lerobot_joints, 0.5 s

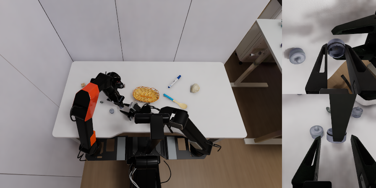R joints 63 132 -43 -80 1 2, 232 146 53, 43 89 -16, 90 -43 0, 44. L joints -22 111 -81 62 -24 4, 239 156 67, -18 -36 -92, -40 -83 40, 26. Camera -167 38 937, 49 -1 -87, 0 -100 1
{"right_j1.pos": 63.3, "right_j2.pos": 132.1, "right_j3.pos": -42.9, "right_j4.pos": -79.7, "right_j5.pos": 1.2, "right_j6.pos": 1.8, "right_grip.pos": 46, "left_j1.pos": -21.9, "left_j2.pos": 111.5, "left_j3.pos": -81.5, "left_j4.pos": 62.1, "left_j5.pos": -24.1, "left_j6.pos": 3.8, "left_grip.pos": 27}

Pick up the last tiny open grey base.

{"right_j1.pos": 63.5, "right_j2.pos": 129.6, "right_j3.pos": -36.9, "right_j4.pos": -83.3, "right_j5.pos": 1.3, "right_j6.pos": 1.7, "right_grip.pos": 48, "left_j1.pos": -32.7, "left_j2.pos": 110.8, "left_j3.pos": -85.0, "left_j4.pos": 63.9, "left_j5.pos": -6.4, "left_j6.pos": -6.9, "left_grip.pos": 16}
